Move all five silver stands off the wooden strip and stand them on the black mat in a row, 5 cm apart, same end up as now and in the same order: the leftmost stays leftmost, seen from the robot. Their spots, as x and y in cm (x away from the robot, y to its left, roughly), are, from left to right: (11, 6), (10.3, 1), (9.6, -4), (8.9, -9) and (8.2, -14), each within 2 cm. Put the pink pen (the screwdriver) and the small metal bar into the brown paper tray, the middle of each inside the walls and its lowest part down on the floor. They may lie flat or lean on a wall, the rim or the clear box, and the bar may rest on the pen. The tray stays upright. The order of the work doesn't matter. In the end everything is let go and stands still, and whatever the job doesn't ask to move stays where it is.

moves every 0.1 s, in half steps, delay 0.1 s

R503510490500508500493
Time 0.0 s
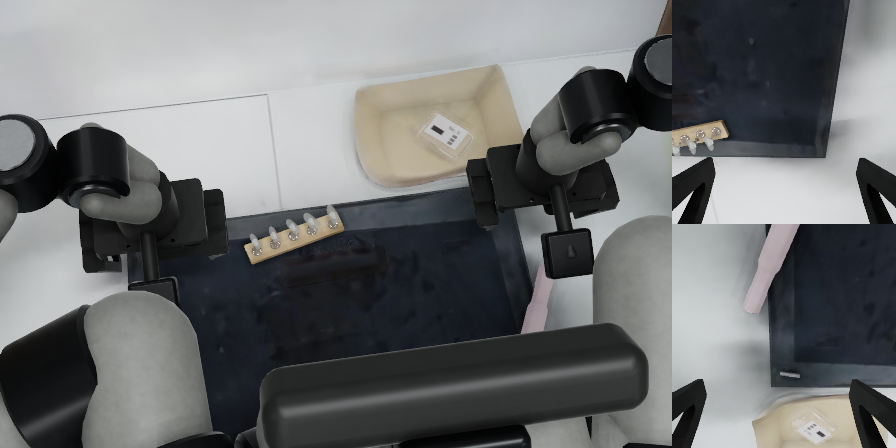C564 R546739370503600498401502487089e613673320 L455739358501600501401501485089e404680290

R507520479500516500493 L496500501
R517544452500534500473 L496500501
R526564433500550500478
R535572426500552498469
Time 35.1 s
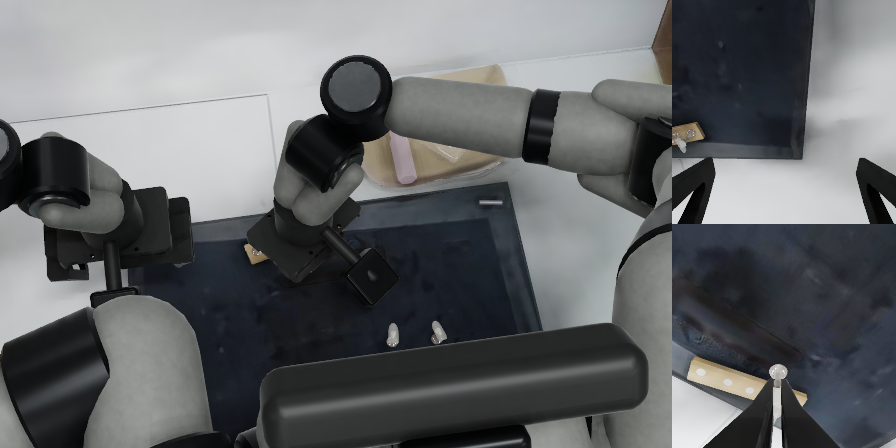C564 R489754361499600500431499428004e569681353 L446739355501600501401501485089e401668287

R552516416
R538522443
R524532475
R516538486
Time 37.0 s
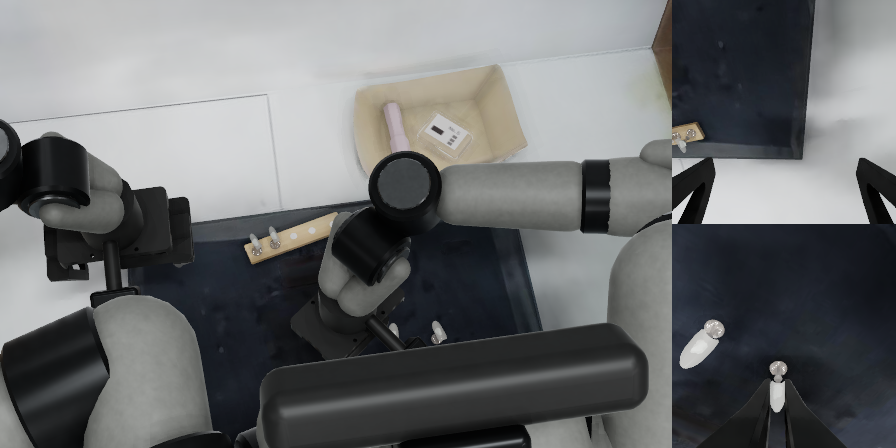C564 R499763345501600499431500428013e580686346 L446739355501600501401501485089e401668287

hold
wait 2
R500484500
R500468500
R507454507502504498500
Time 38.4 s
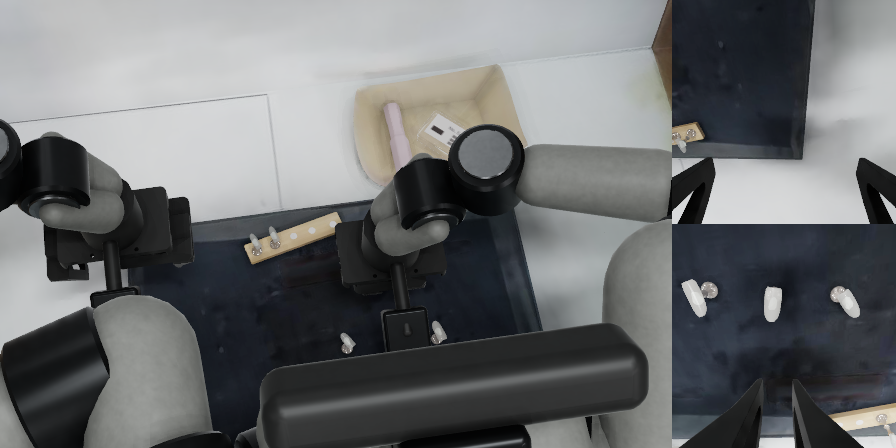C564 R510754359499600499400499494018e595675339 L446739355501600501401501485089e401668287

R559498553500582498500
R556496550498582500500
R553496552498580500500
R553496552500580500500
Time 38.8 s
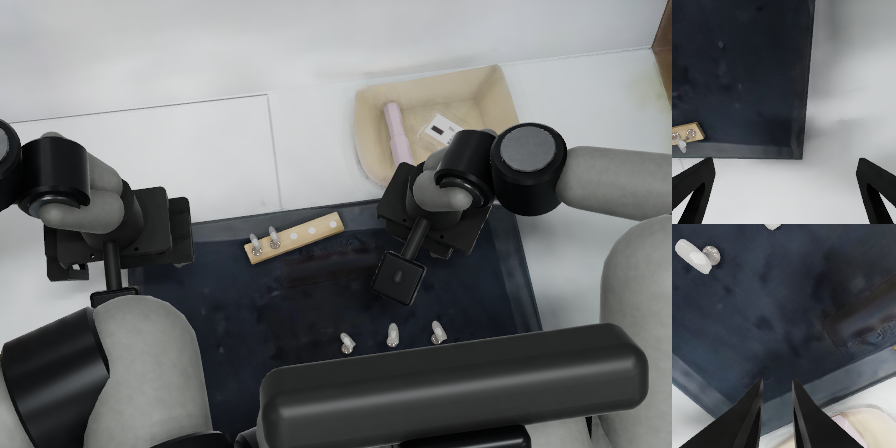C564 R522754371500600499414501551018e601673334 L446739355501600501401501485089e401668287

R550496549500580502500
R550496549500580502500
R549498551500580500500
R544502547500576500500
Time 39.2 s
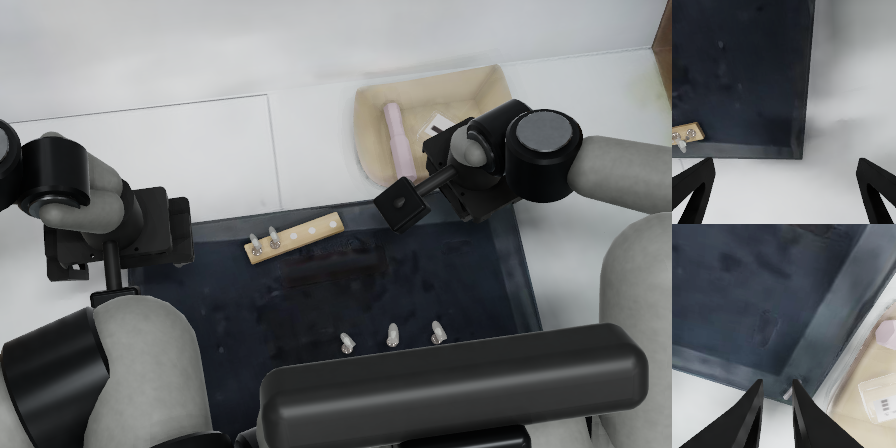C564 R533753381500600500456500590018e602675333 L446739355501600501401501485089e401668287

R535504541500574502500
R520512527499552504500
R511516520499532504500
R507528509498514502500e491516505
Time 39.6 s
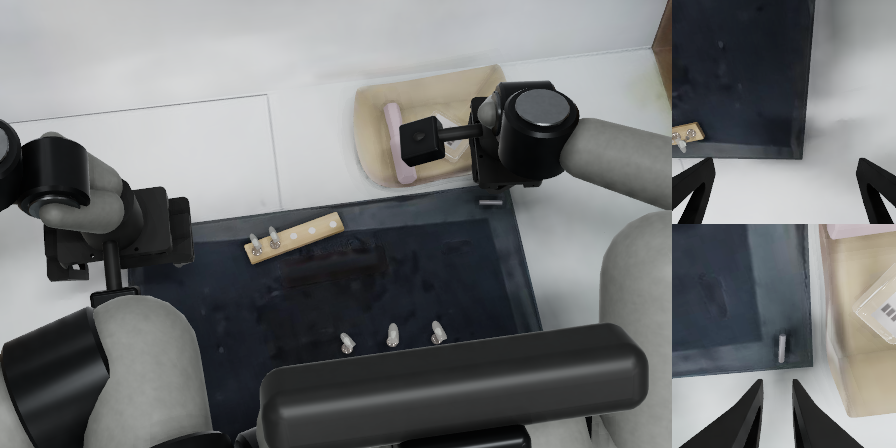C564 R541754389500600501499499600018e600680334 L446739355501600501401501485089e401668287

R505532509
R501520504
R494504499
R494498501
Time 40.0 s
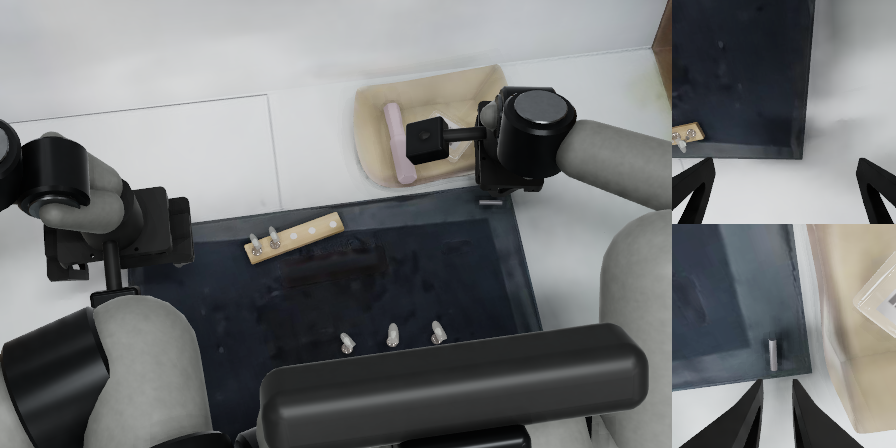C564 R543759390500600500504500600018e599682334 L446739355501600501401501485089e401668287

R494498501
R496496501
R496498501
hold
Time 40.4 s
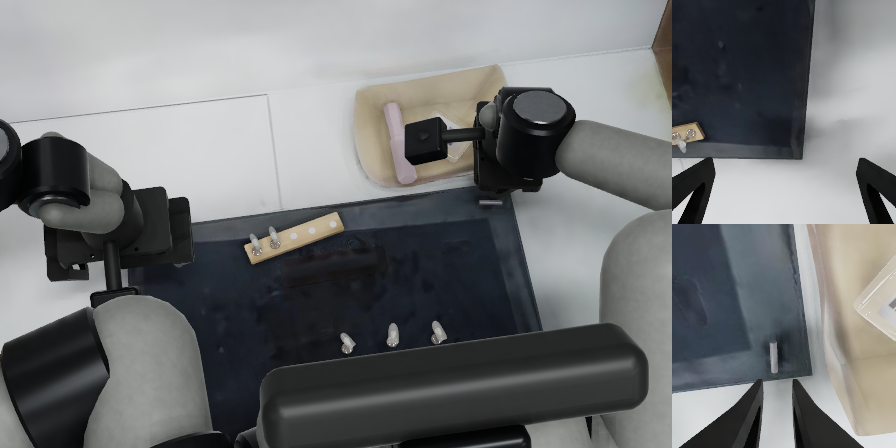C564 R542759390499600500503500600018e599682334 L446739355501600501401501485089e401668287

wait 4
R500512498
R501526494
R501538492500498500500
R503542494
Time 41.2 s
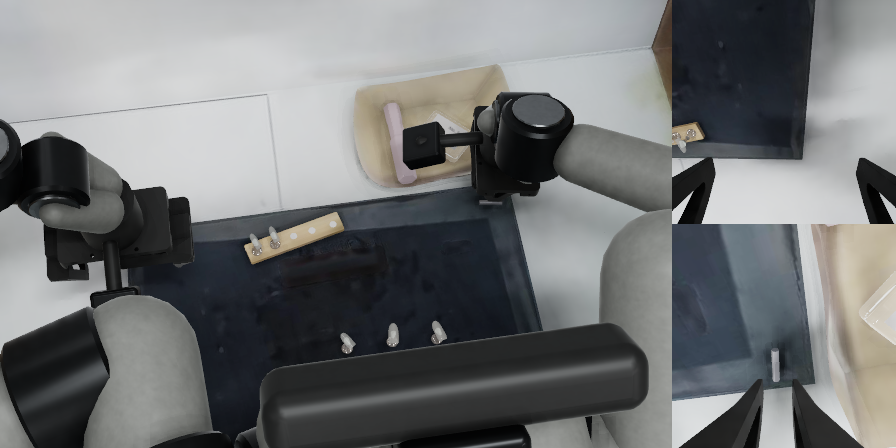C564 R542762390499600500503500600018e599684334 L446739355501600501401501485089e401668287

R502530498
R502520500
R501508504502500498495
R501504504502500498495
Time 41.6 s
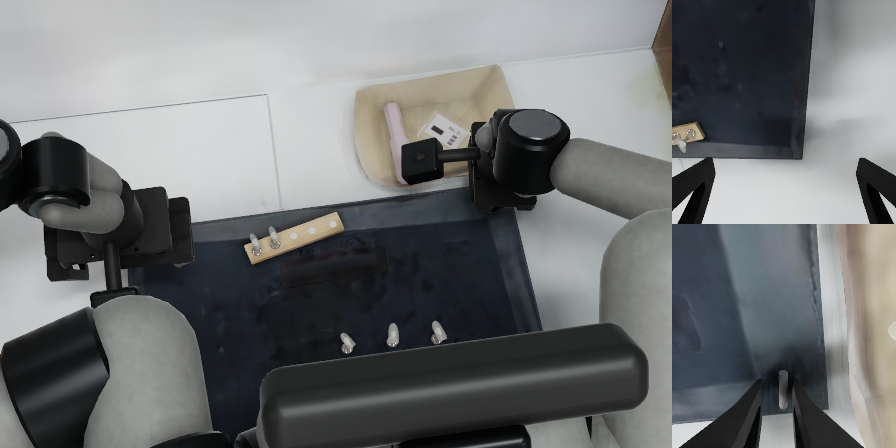C564 R542767389498600499502501600017e598687333 L446739355501600501401501485089e401668287

R503502505500500500493
R504502503500500500495
R504502501500500498495
R504502499500502498495
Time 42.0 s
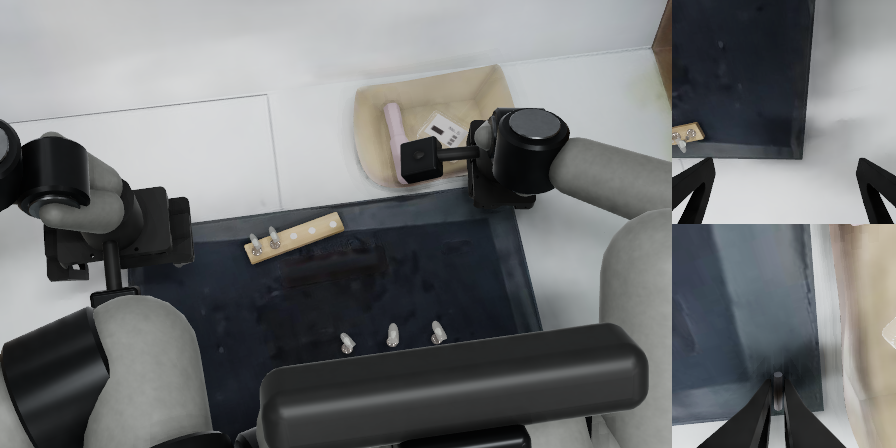C564 R542767389498600500501500600007e598687333 L446739355501600501401501485089e401668287

R504502501500502500495
hold
hold
hold
R502502498500500500506
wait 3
R500488498
R500474498
R501444510
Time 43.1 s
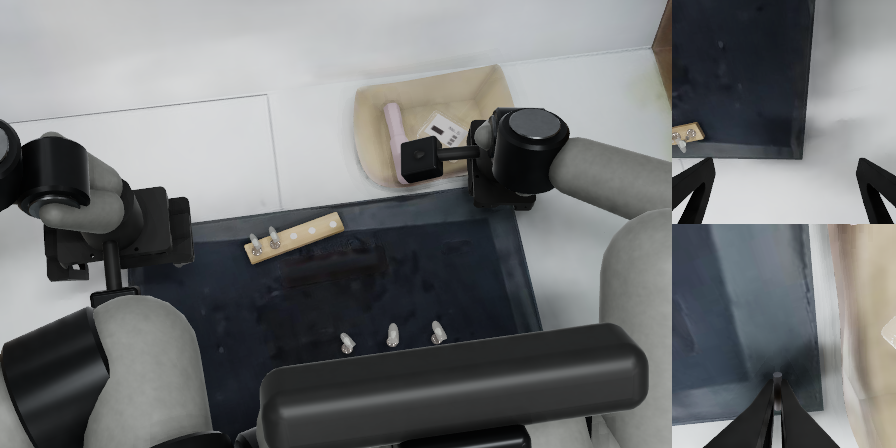C564 R542767389498600500502500600004e598686333 L446739355501600501401501485089e401668287

R499418520
R498432530500472498500
R498458530500444498500
R503480533500430498500
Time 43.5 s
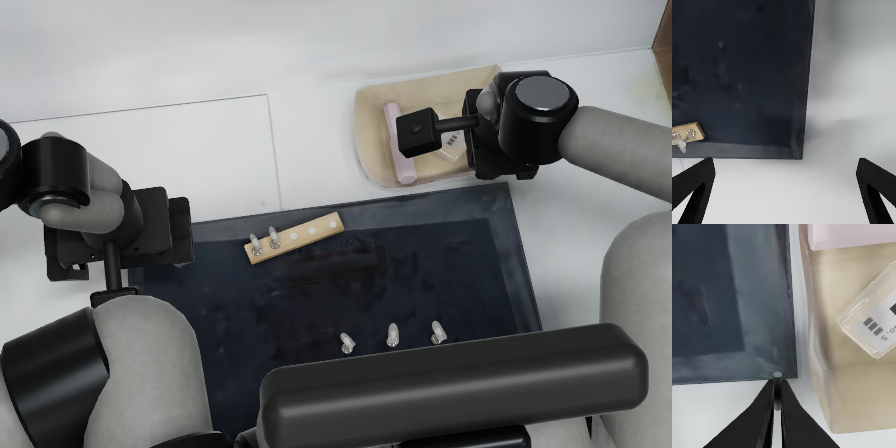C564 R539755393497600500488500599004e599680335 L446739355501600501401501485089e401668287

R511488536501428496500
R506490545501426496500
R502486557502424498500
R498488558502424498500
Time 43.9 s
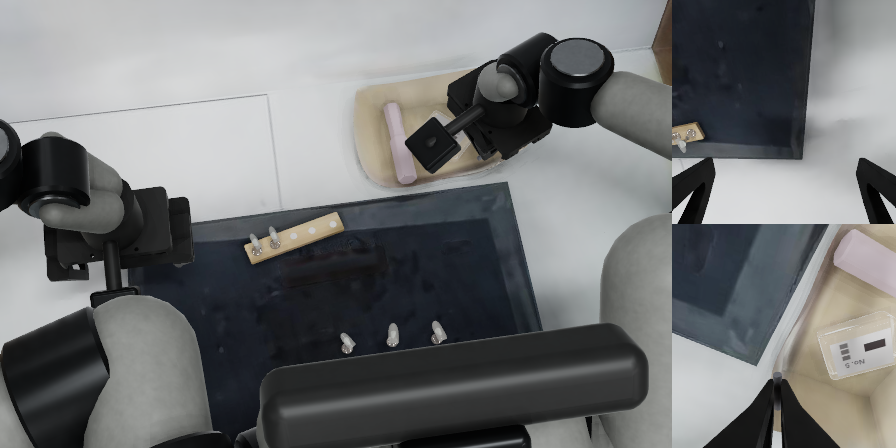C564 R539754400498600498439500579004e599675337 L446739355501600501401501485089e401668287

R489488551502424498500
R488490553502424498500
R488488555500424498500
R484488554502424500500
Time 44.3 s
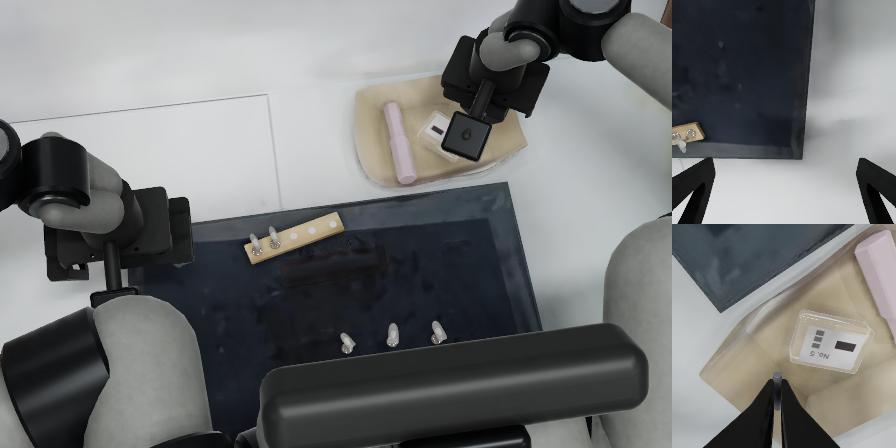C564 R539754410500600498406501535004e591677344 L446739355501600501401501485089e401668287

R479488552502426502500
R477492537502440502500
R478494525502452502500
R481504518502474502500
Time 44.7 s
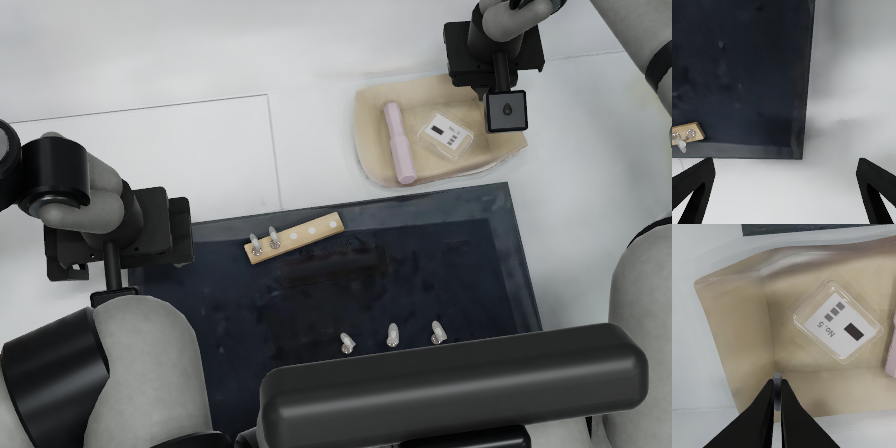C564 R538753418501600498401501489004e576680353 L446739355501600501401501485089e401668287

R484516516500492502500
R493518505
R494508497
R496498499
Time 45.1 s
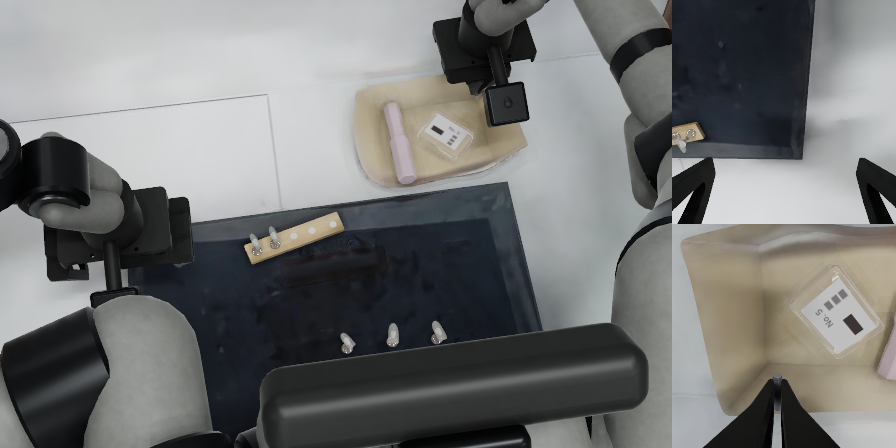C564 R536755420501600499402501481004e569682355 L446739355501600501401501485089e401668287

R498496502
R500496502
R500496502
R498496502
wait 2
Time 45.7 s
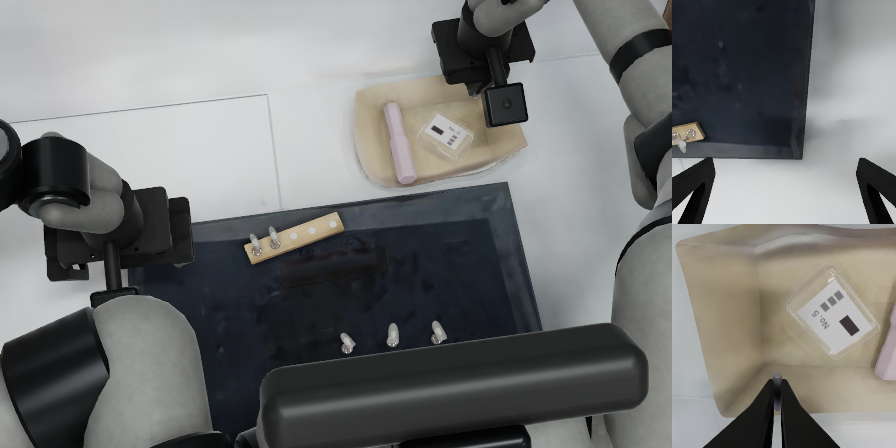C564 R536755420500600499402500482004e569683355 L446739355501600501401501485089e401668287

hold
R498508500500494500500
R496514499500488500500
R490532499500486502500
R487552494498488502500
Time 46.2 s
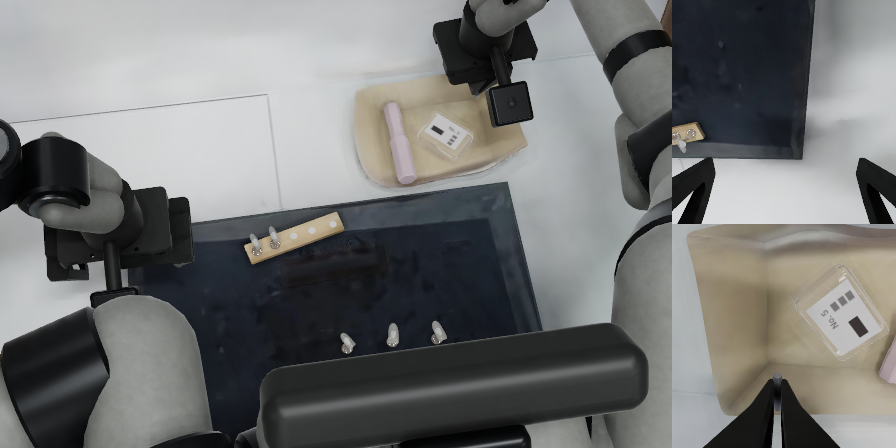C564 R537756421502600500403501477004e567684355 L446739355501600501401501485089e401668287

R485554492498494502500e478512501
R485544492e489490505
R503520505
R514508512
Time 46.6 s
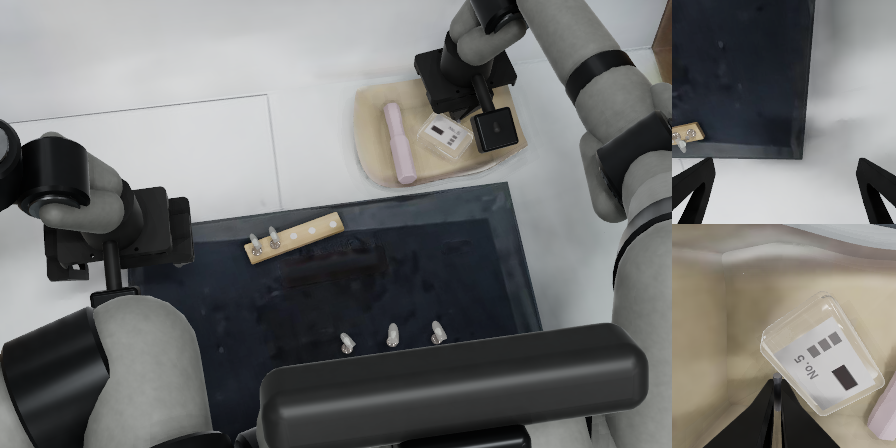C564 R532766418500600498404499471004e563688355 L446739355501600501401501485089e401668287

R505504507
R504502503e497486504
Re499486504
R501496504
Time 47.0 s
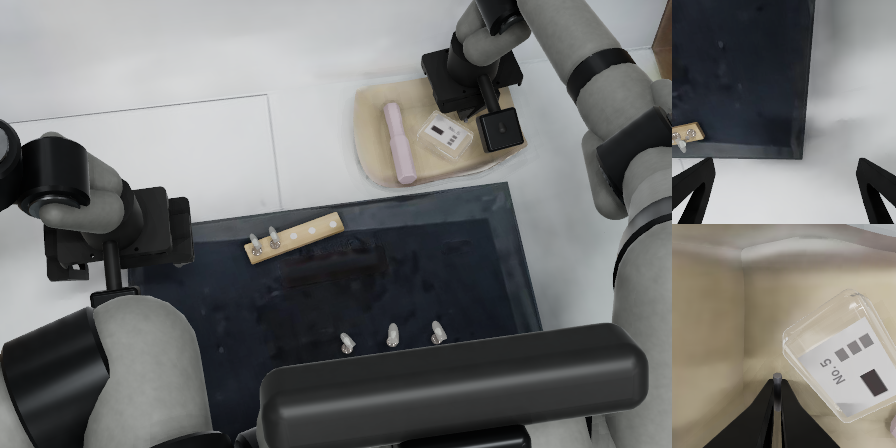C564 R534767419501600499404500472004e563687355 L446739355501600501401501485089e401668287

R503498505
R503500505
R504500503
R501498504
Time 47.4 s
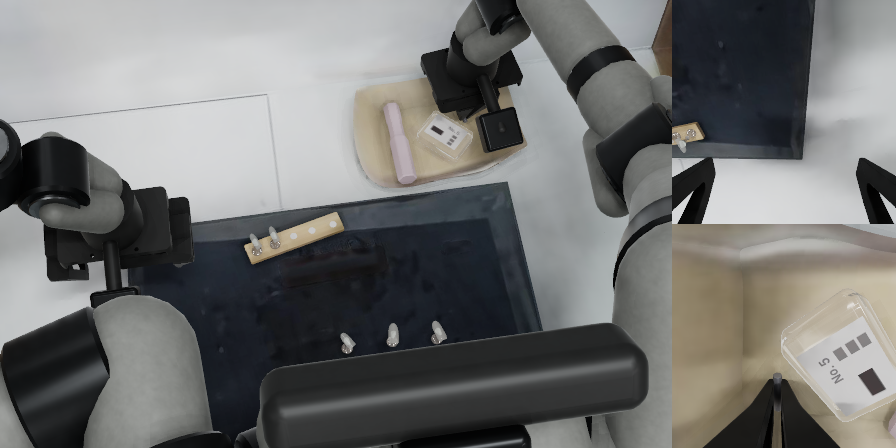C564 R534767419501600498404500472004e563686356 L446739355501600501401501485089e401668287

R499498504
R498498502
hold
hold
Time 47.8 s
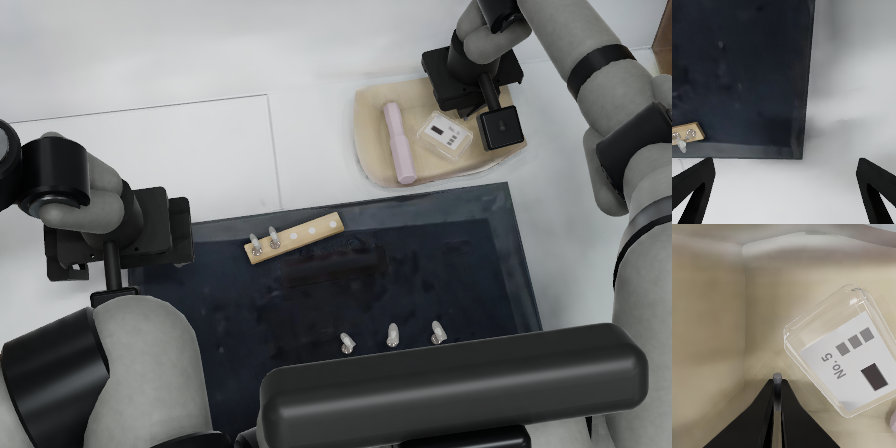C564 R534767420500600499404500472004e563686356 L446739355501600501401501485089e401668287

hold
hold
hold
hold
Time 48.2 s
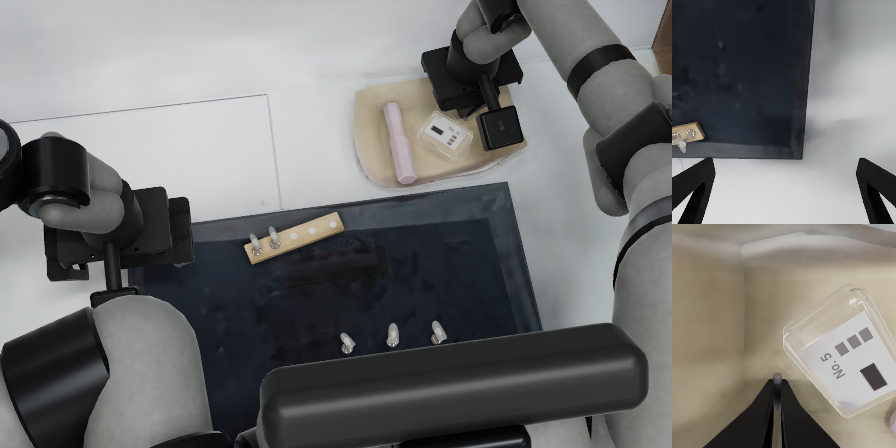C564 R534767420501600499404500472004e563686356 L446739355501600501401501485089e401668287

R500500500500500502514
R500500500500500502511
R500500500500500500507
hold
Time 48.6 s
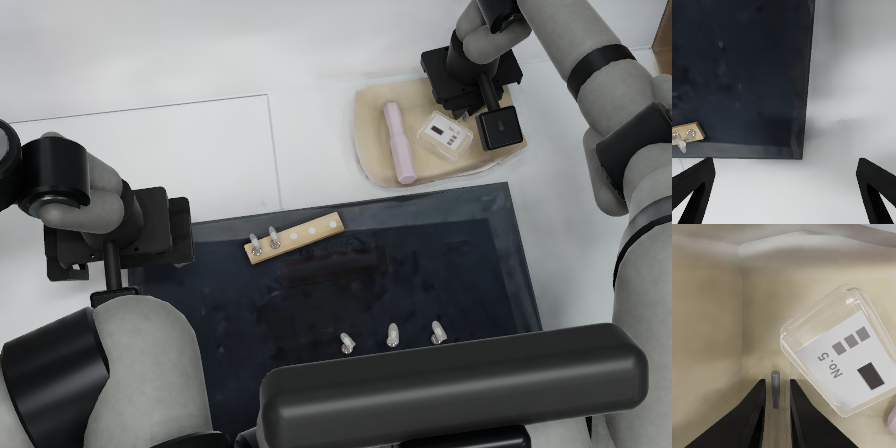C564 R534767420500600499404500472015e563686356 L446739355501600501401501485089e401669287

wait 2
R500488500 L511504506500498500495
R500474500 L521508511500494500495
R502450500 L549518527500486498481
R506428503e525438508 L567524542500480498484
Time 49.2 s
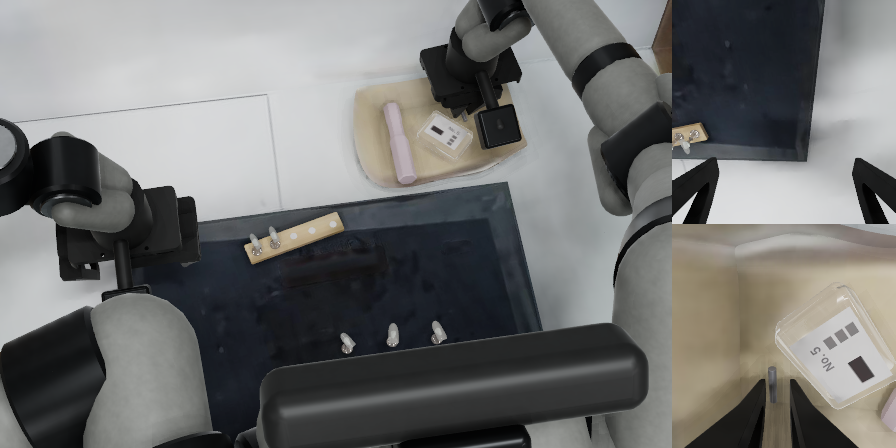C564 R533764419500600498404499473015e564684356 L449740357500600500402500482081e403674289

R511420493500498498506e540420504 L593530558503474496471e539592550
R516418490502500498506 L600532567502472498480e548582561
R538430459503502496527 L597526568504474501470
R540442429502502498524 L594524566504474499483
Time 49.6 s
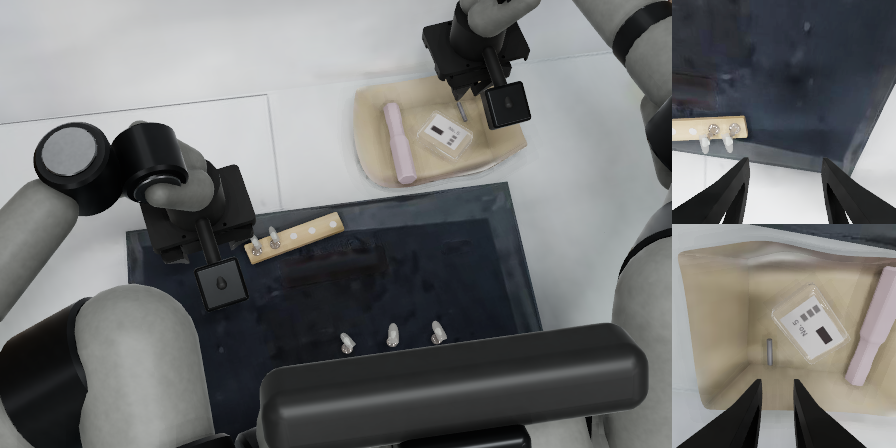C564 R533750416499600498404498471024e572672355 L466748366500600499406500465041e410691297

R546452418500502498534 L576528545503480496481e546540547
R551454424503504496522 L556530530500484498492e529510538
R536464446503502496519 L523524525502490502495
R523476465500500498508 L511522520
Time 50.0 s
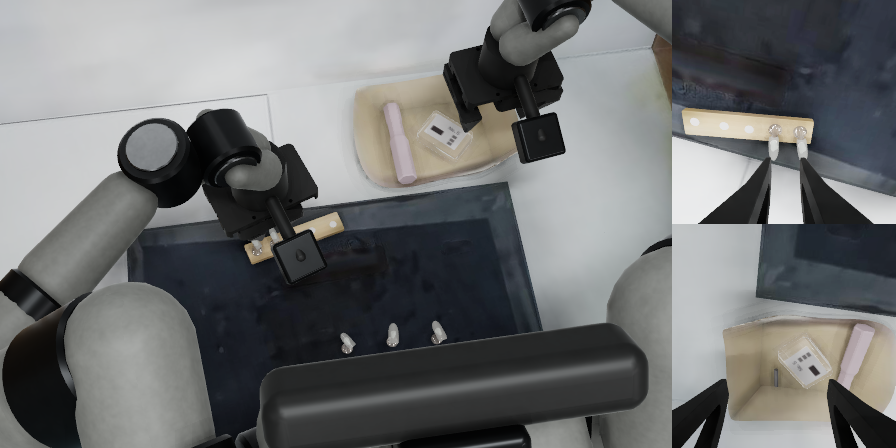C564 R539741400499600499404499471063e589660346 L479754374500600499412500453018e418699306

R514490490500502498505 L507516505e499490510
R503498490 L504508501e495484505
L497498504
L493498505
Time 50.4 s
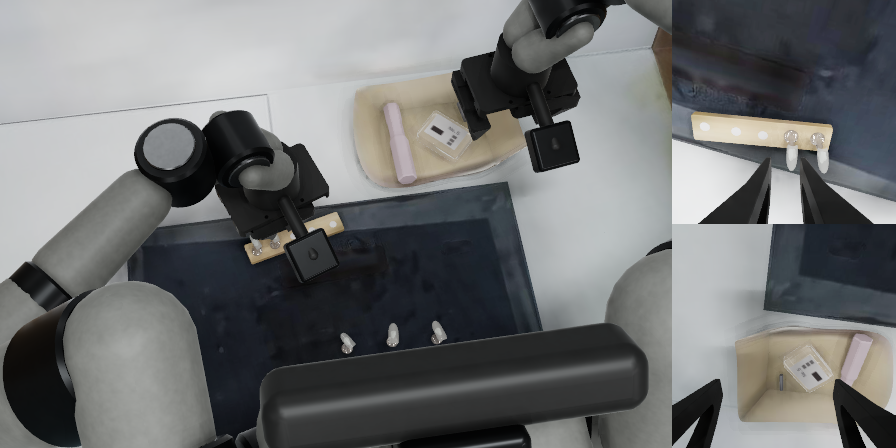C564 R541739398500600499404500472069e592657344 L481756375501600499412500453018e419699308

L496502501
hold
hold
hold
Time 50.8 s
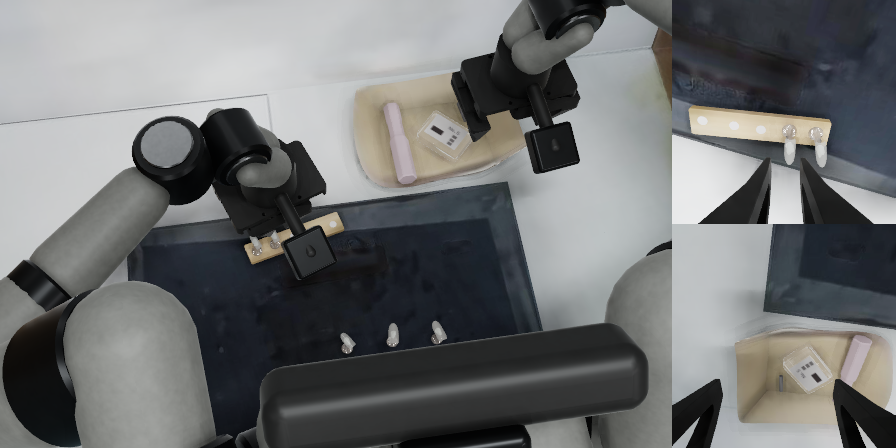C564 R541739397500600499404500472069e592657344 L481756375500600500412500453018e419699308

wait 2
L498512498500506500500
L497524495500512500500
L497534495500510500500e495480509
L500534498e494476511
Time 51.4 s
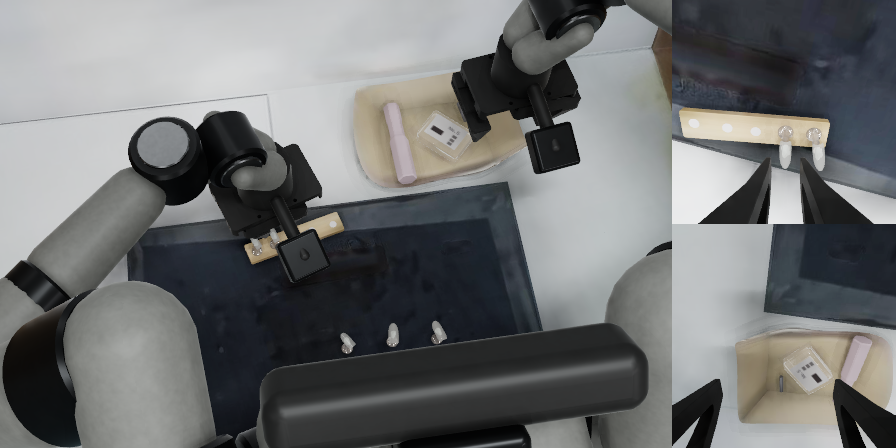C564 R541739397500600499404500472069e592657344 L480759375501600500410501455018e419698308

L496516501502502502495
L493500509504500503495
L500498502502500500495
L502498500502500500495
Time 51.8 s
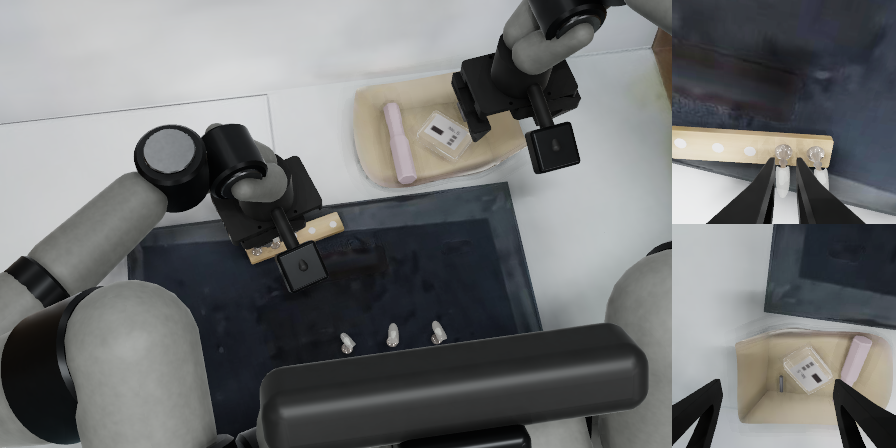C564 R541739397500600499404500472069e592657344 L480763375501600500410501456013e419696309

L500500500500500500495
L502500500500502500495
L502500498500502500495
L504498499500502500495
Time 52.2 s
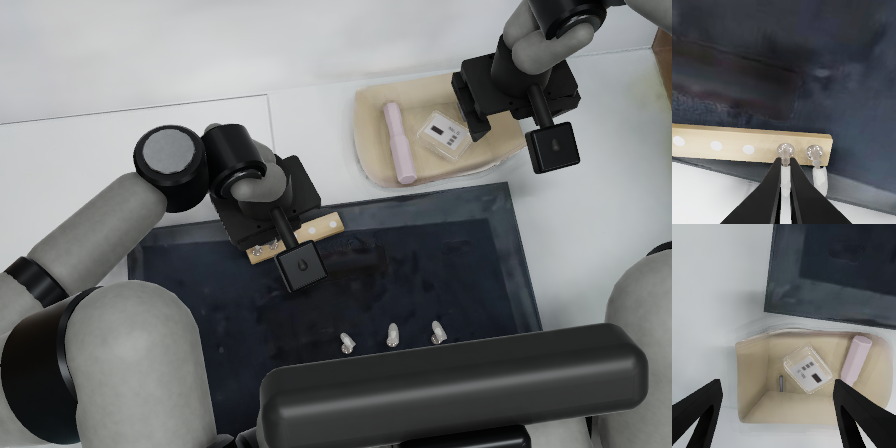C564 R541739397500600499404500472069e592657344 L479763375501600500410501456005e419696309

hold
hold
L500500500500500500507
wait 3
L500486500
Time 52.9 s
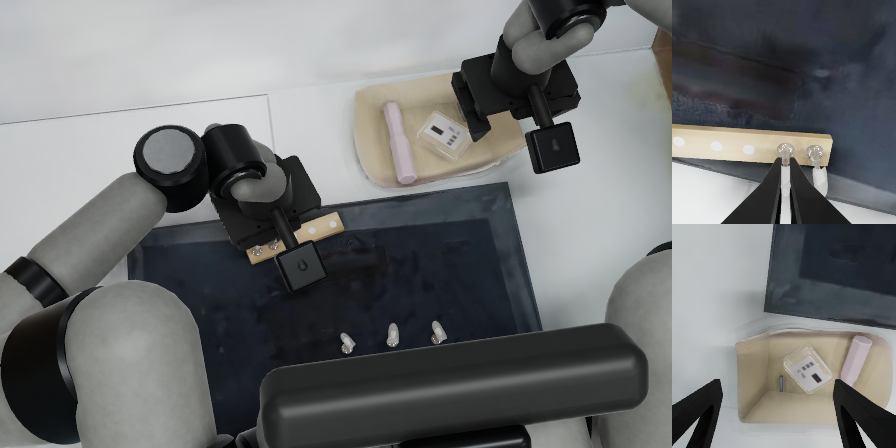C564 R541739397500600499404500472069e592657344 L479763375501600500410501456005e418696309

L500472500
L506460483
L507460465e475448494
L514480427e469446479
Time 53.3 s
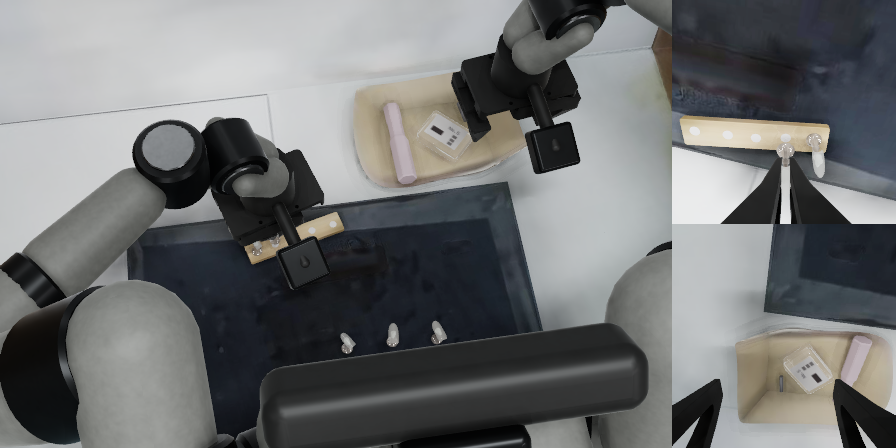C564 R541739397500600499404500472069e592657344 L481758373500600501410501457005e417693308

L520496404
L524506390
L525516380
L517518411e487472476
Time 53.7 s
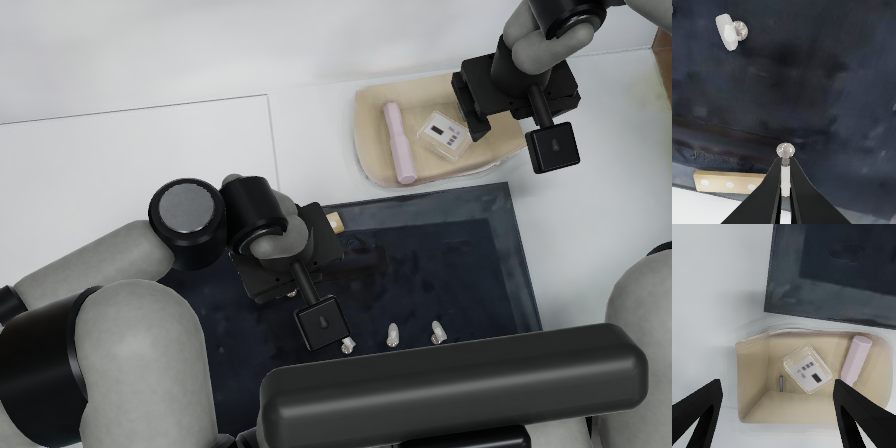C564 R541739397500600499404500472069e592657344 L486756354500600501410501457005e412686303

L512522441e495470495
L494526483
L494530501
L498530498
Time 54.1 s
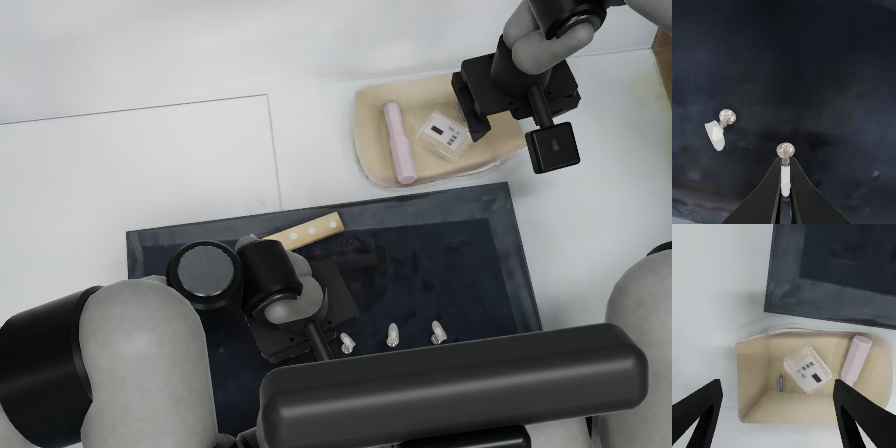C564 R541739397500600499404500472069e592657344 L488760344500600501410501457005e411683300

L503522494e504492513
L504510499e504488515
L499500506
L501498506
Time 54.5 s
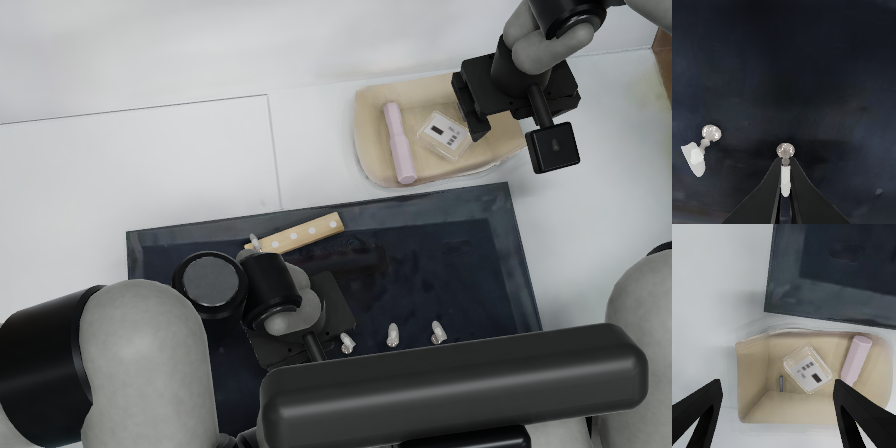C564 R541739397500600499404500472069e592657344 L488764343500600500410500457005e411683301

hold
hold
hold
hold
L500502500500500500514
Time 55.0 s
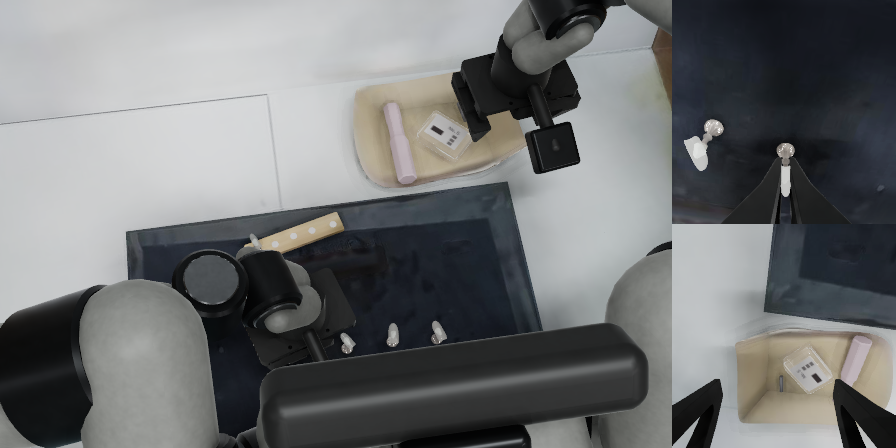C564 R541739397500600499404500472069e592657344 L488764343500600501410500457005e411683301

L500502500500500500514
L500500500500500500510
hold
hold
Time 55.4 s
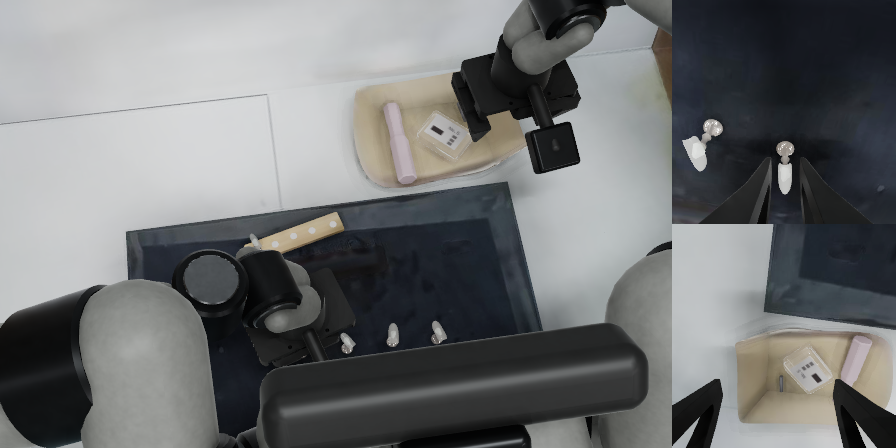C564 R541739397500600499404500472069e592657344 L488764343500600501410500457018e411682301

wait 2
L500484500
L500470500
L497452508
L485446518500496502500e492444513
L468460554502492502500e497446524
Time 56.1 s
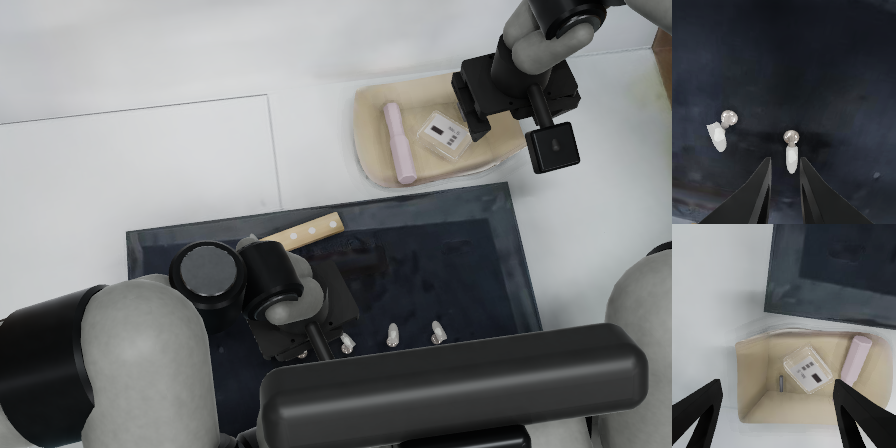C564 R541739397500600499404500472069e592657344 L489758344501600500410501457018e411680302

L454476584502490502500
L440490611501486504500
L453490606500486500500
L463496588500490500500
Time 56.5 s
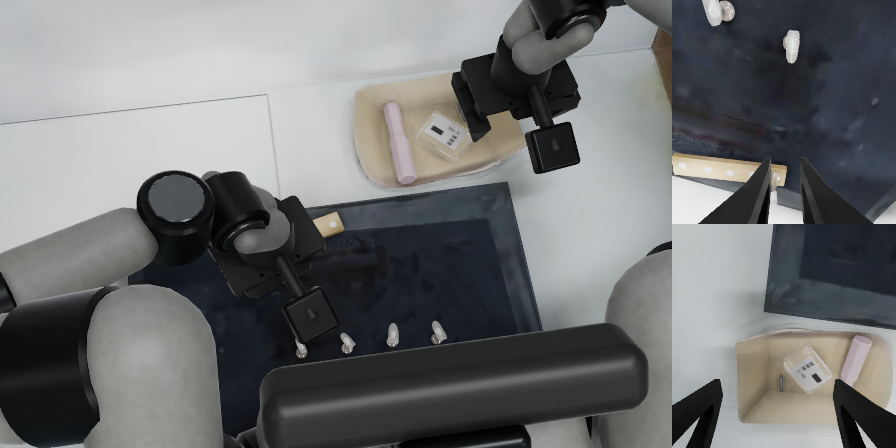C564 R541739397500600499404500472069e592657344 L479754360500600500414500448018e411673306

L472502567500492500500
L489518533
L496526518
L500520502
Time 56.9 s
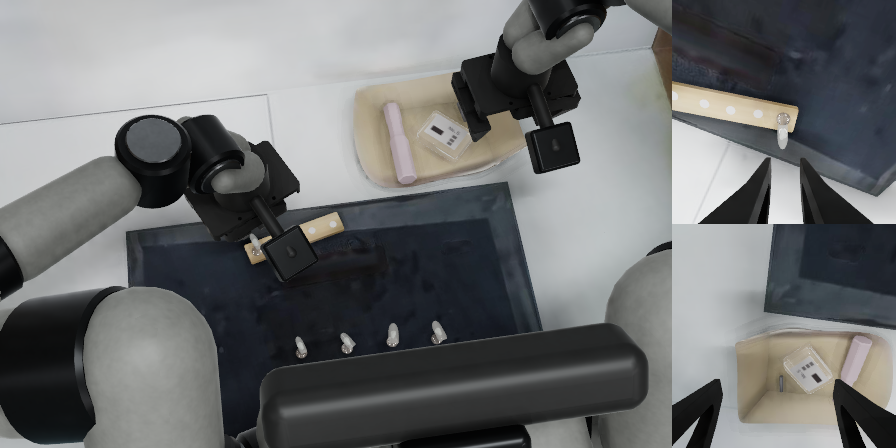C564 R541739397500600499404500472069e592657344 L474754373500600501417501444018e412675311

L502510498
L500502500
hold
hold
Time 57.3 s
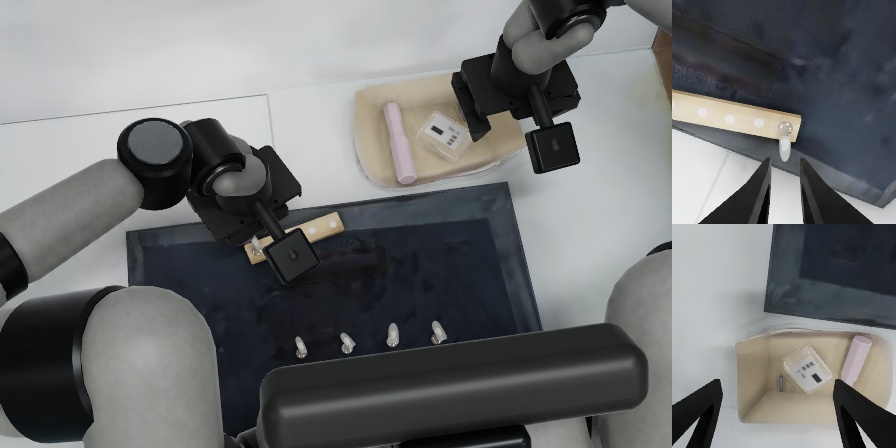C564 R541739397500600499404500472069e592657344 L475756373501600500417501444018e413676311

hold
L500514500502502502500
L501528496501504504500
L503536494
L505538493
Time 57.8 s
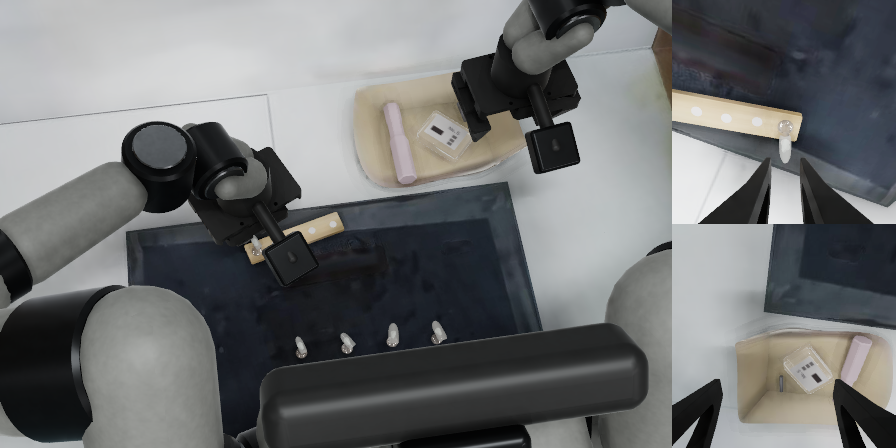C564 R541739397500600499404500472069e592657344 L474759374499600502417500445018e414678311

L503522496500500500495
L503508494498500498495
L501502496500500500495
L500500498500500500495
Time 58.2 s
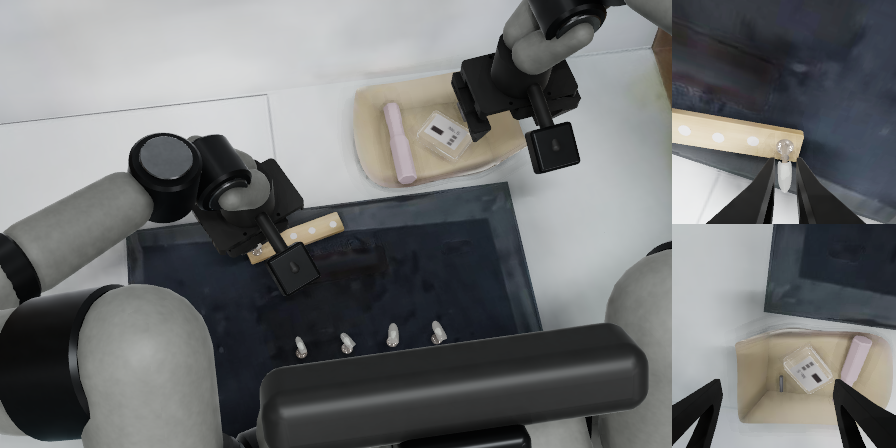C564 R541739397500600499404500472069e592657344 L475763373499600501416500445013e414680312

L500500498500500500495
L498502498498500500495
L498502498498500500495
L500500498500500500495
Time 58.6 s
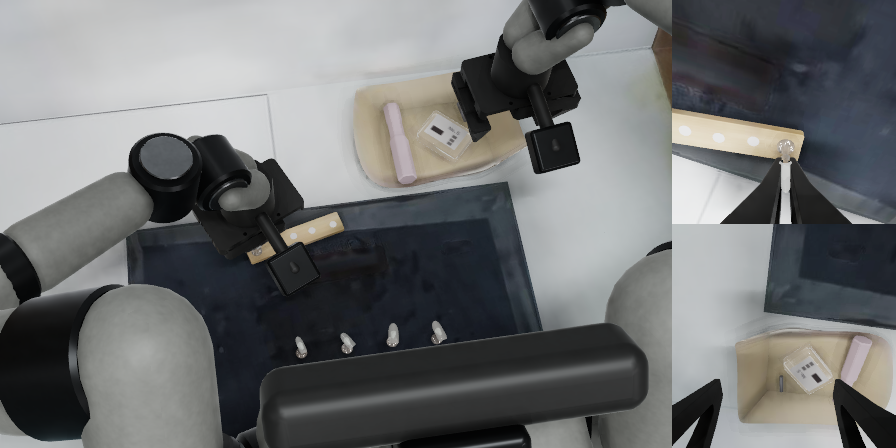C564 R541739397500600499404500472069e592657344 L475763373499600501416500445005e414680312

hold
hold
L500500498500500500507
L500500500
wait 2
L500488498
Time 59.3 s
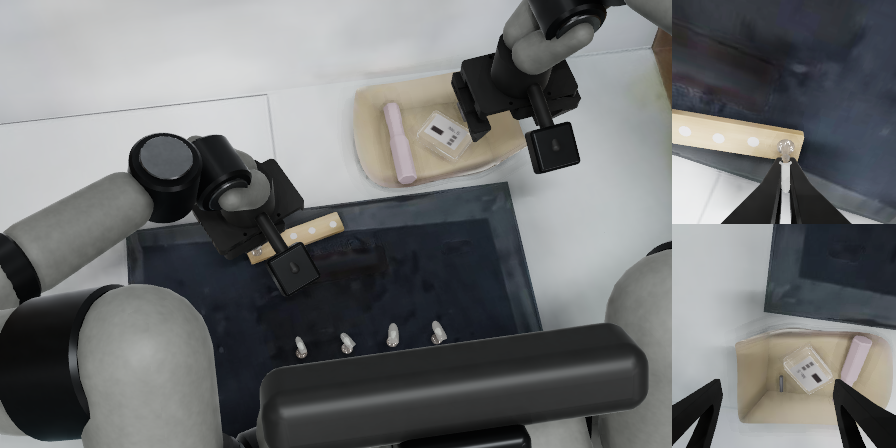C564 R541739397500600499404500472069e592657344 L475763373499600501416500445005e414680312

L500474498
L498462486
L496458471
L495476435
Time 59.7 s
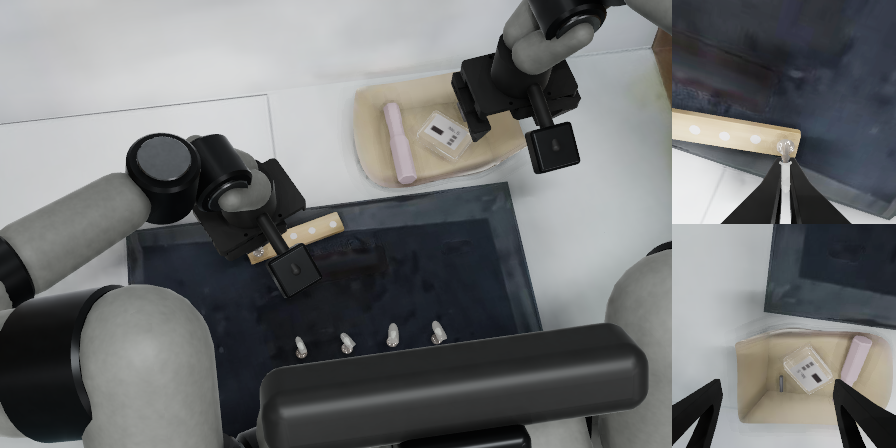C564 R541739397500600499404500472069e592657344 L475759371500600502416501446005e413677310

L493496406
L493506392
L488508395
L491514424
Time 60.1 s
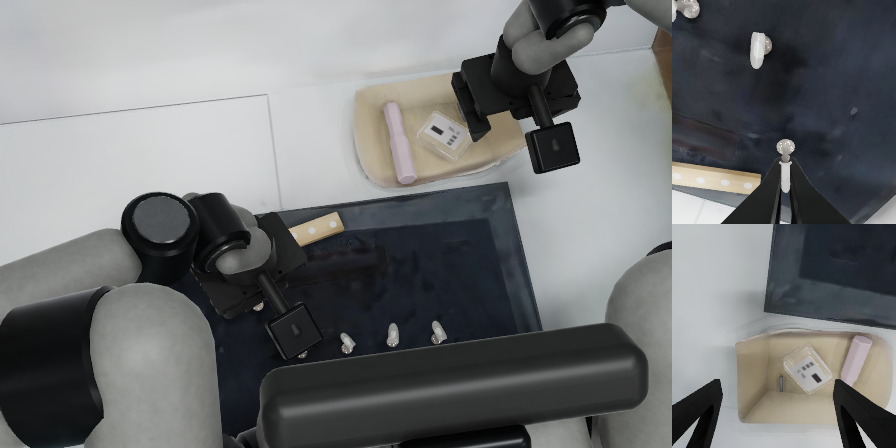C564 R541739397500600499404500472069e592657344 L476757352499600501416500446005e408671301

L491520450
L493528479
L495530489e505498509
L498526500e508496517
